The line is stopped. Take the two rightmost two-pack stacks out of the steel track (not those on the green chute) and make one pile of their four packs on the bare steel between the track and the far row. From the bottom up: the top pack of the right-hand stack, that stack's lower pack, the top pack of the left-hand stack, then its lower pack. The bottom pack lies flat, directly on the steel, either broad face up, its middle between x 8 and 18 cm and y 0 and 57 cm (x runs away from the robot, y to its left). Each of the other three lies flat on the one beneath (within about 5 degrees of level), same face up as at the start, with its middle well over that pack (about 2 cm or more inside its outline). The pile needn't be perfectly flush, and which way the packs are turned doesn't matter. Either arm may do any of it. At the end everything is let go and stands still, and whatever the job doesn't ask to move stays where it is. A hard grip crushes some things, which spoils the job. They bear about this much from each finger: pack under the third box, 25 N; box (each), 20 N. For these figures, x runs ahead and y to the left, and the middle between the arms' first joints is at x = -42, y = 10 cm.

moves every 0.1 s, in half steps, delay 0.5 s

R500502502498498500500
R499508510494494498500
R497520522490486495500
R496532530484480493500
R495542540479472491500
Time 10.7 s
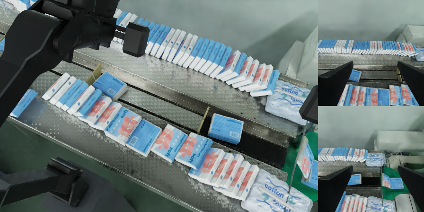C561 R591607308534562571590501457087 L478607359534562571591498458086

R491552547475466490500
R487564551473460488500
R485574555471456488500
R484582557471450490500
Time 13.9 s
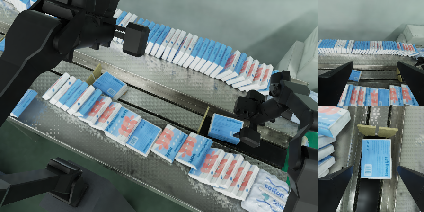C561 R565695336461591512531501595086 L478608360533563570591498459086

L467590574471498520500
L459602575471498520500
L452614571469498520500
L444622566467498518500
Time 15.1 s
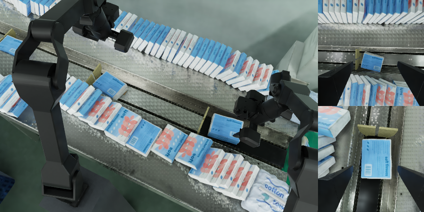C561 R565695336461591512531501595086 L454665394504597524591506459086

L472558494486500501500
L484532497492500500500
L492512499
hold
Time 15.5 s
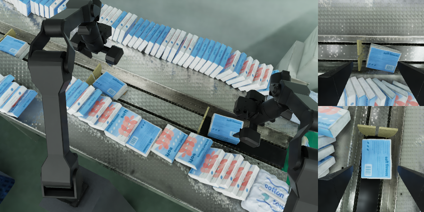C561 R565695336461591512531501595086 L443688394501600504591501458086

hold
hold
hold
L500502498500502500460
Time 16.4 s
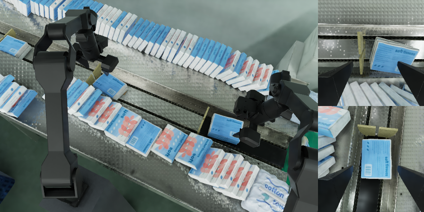C561 R565695336461591512531501595086 L439697393501600497590498457071

L498506496
L500506496
L498506496500502500500
L498506496
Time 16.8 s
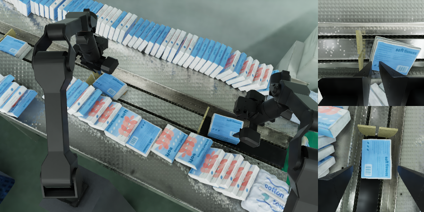C561 R565695336461591512531501595086 L439698392501600498590498456000

L500506496
L498504498
L500506498500502500500
L500508498
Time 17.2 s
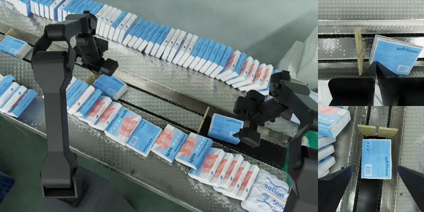C561 R565695336461591511531501595086 L439699391501600498589498455000

L500508498
L500506498
L500506498500502500500
L498508498
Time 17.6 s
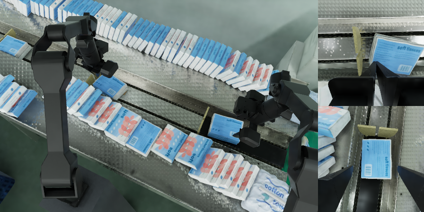C561 R565695336461591511531501595086 L439700391501600498589498454000

L498510498
L500508498
L500506500
L500508500
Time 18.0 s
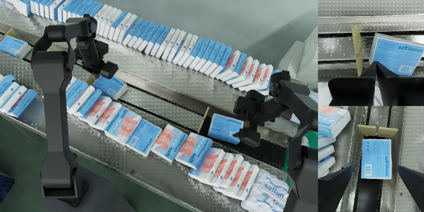C561 R565695336461591511531501595086 L439701390501600498588498453000

L500510500
L500508500
L500508500
L500508500
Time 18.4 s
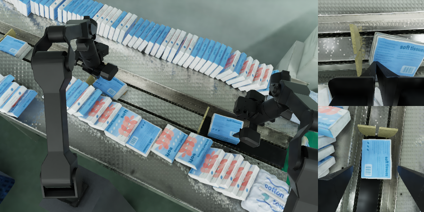C561 R565695336461591511531501595086 L439703390501600498588498453000

L500510500
L500508498
R500504500 L500506500
R500508502 L500508500
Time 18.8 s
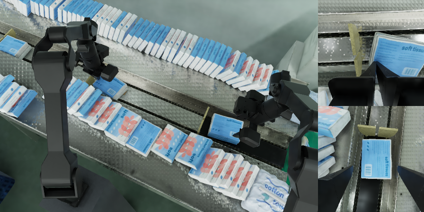C561 R565695336461591511531501595086 L439705390501600498588498453000

R500510504 L500508500
R500508504 L500508500
R502506506 L502506498
R500508504 L504504498
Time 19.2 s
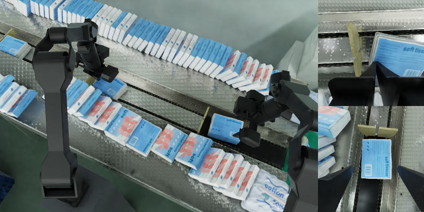C561 R565695336461591511531501595086 L439706390501600498588498453000

R500510504 L506504496
R500508504500502500500 L508504494
R500508504 L508504494
R500508504 L508504496
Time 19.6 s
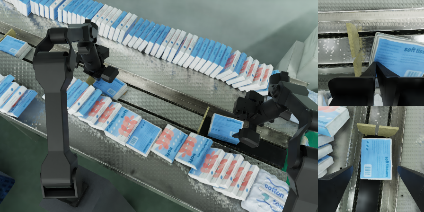C561 R565697337461591511531501595086 L439707390501600498588498453000

R500508504 L510504493
R500508502 L508504494
R500508502 L506500496
R500506502 L504498498
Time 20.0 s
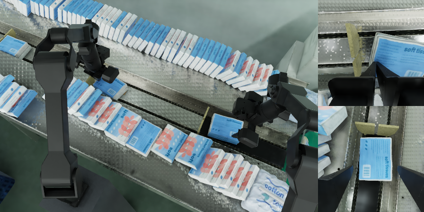C561 R565699337461591512532501595086 L439707390500600499588499453000

R500508500 L504496496
R500508502 L502492498
R500508502500502500500 L502492498
R500508502 L500494500
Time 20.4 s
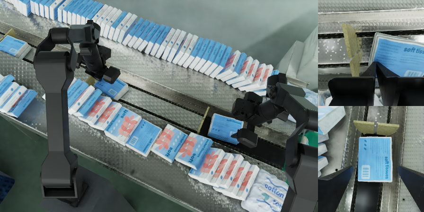C561 R565701337461591512532501595086 L440707389500600499588499453000

R500510500 L494492502
R500508500 L494492504
R500508500 L494494504
R502506500 L496496504
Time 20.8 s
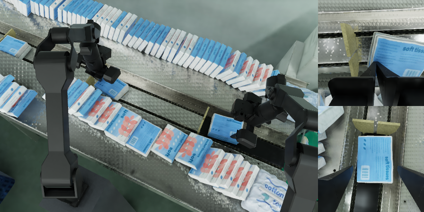C561 R565702338461591512533501595086 L441706389501600498588498453000

R500508500 L494498502
R500508502 L492500502
R502508502 L492500504
R502506500 L490500505
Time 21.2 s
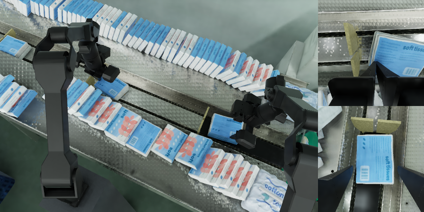C561 R565703338461591512533501594086 L440704389501600498588498453000

R500506502 L494500504
R500508500 L494500504
R500506500 L492500504
R500508500 L490500505
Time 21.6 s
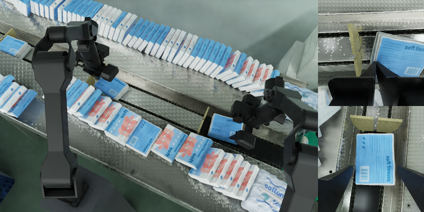C561 R565705337461591512533501594086 L438704390501600498588498453000

R500508502 L492500504
R500508500 L494500502
R500506502 L494500504
R500506502 L492500504
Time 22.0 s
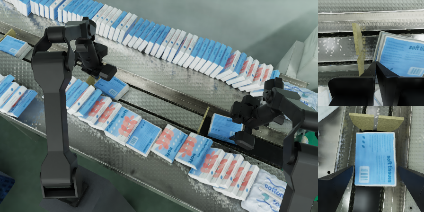C561 R565706337461591512533501594086 L437704391501600498588498453000

R500508500 L492500504
R500510500 L492502504
R500508500 L494500504
hold
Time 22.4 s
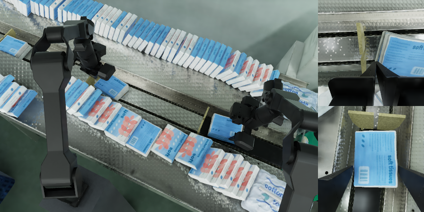C561 R565707338461591512533501594086 L435704391501600498588498453000

hold
hold
hold
R500500500500500500495 L498504500500500500508
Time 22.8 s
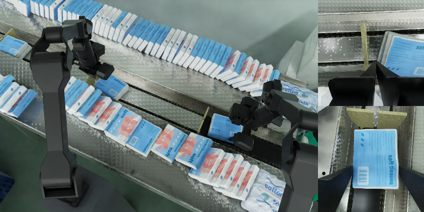C561 R565709337461591512533501594086 L434705392501600498588498453000

R500500500500500500495 L500508500
R500500500500500500495 L500510500
R500500500500500500495 L500510500
R500500500500500500495 L500508500
L500506498
L500506500
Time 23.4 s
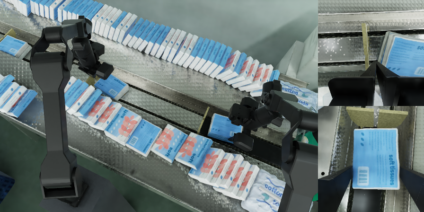C561 R565709337461591512533501594080 L434705392501600498588498453000

L500510498
L500510500
L500510500
L500510500
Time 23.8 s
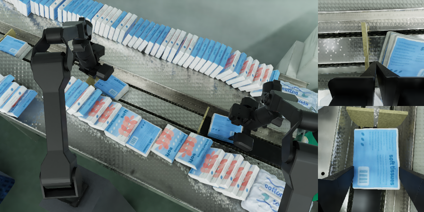C561 R565709337461591512533501594077 L434707392501600498588498453000

L500506500
L500506500
L500510500
L500510500
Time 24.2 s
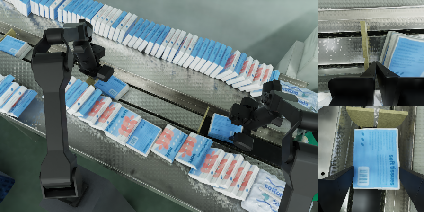C561 R565709337461591512533501594077 L434709392501600498588498453000

L500510500
L500510498
L500510498
L500510498
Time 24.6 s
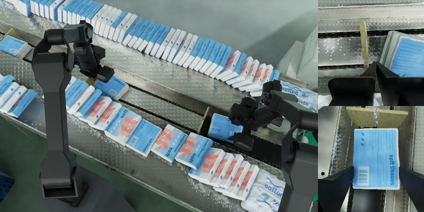C561 R565709337461591512533501594077 L434710392501600498588498453000

L500510500
L500510500
L500508500
L500504500
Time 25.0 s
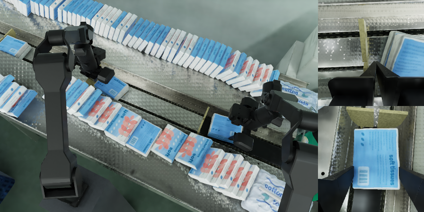C561 R565709337461591512533501594077 L434712392501600498588498453000

hold
hold
hold
hold
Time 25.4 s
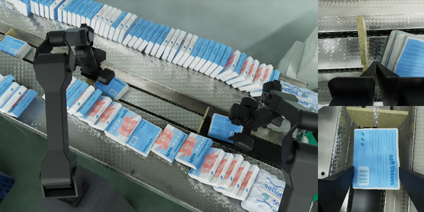C561 R565709337461591512533501594077 L434714392501600498588498453000

R500488500
R500476500 L502500500
R500468502 L504500500
R500468502 L504500498
R500470502
R500478500
R496478506502506500500 L504498500
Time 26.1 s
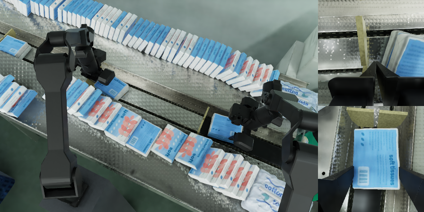C561 R565706337461591512533502594077 L434714392501600498588498453000

R493476510500512500500 L508498498
R491472515500516500500 L510500497500498500500
R493474514500516500500 L510502495
R495480510500512500500 L506500498
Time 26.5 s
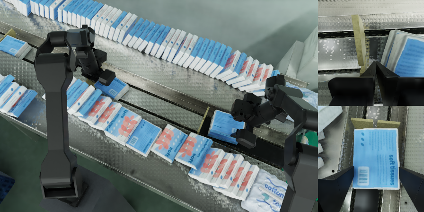C561 R565701338461591512533502594077 L435714391501600498588498452000

R491488515500518500500 L508500494500498500500
R487494523500526500500 L514498495
R483498523500528500500 L516500493500496500500
R485498523500528502500 L516500493
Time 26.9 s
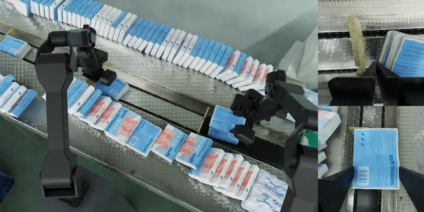C561 R563696340463592516542501591077 L436714391501600498588498453000

R486498525500530500500 L514500493
R490498525500528500500 L514500495500498500500
R487500523500528500500 L514502493500496500500
R486500525500530502500 L516500493
